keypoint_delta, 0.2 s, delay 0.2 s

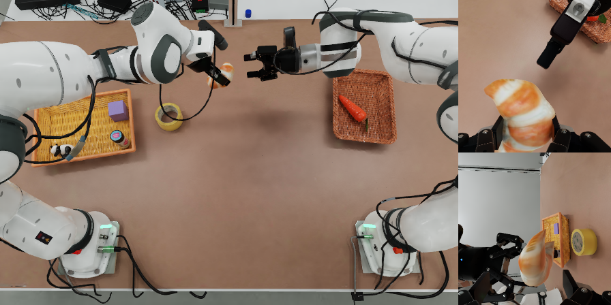R 46 757 576, -99 16 -3, 16 99 1, 89. L -30 779 550, 50 86 10, 54 -22 -81, 57. Camera 1042, -1 94 34, 100 1 0

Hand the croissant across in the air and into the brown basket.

R502500497501506501501497500 L498499499478510532520492468
